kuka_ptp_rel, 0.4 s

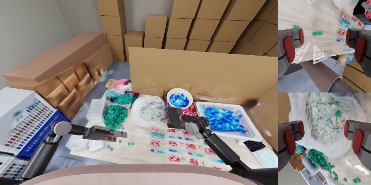R joints -88 94 -116 84 4 -45 -88, 559 -214 133, 57 37 -73, -72 -21 -66, 105. L joints -85 -96 106 -107 -30 85 -22, 333 141 151, 11 -65 -76, 2 -76 65, 106. Torso joints 249. Base. Camera 79 -1 943, 68 -1 -73, -1 -100 1

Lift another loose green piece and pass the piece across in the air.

R: GRIP(105.7)
L: PTP_REL {A1 -10.37, A2 4.80, A3 11.87, A4 12.51, A5 -3.14, A6 -6.47, A7 17.39}
L: GRIP(105.6)
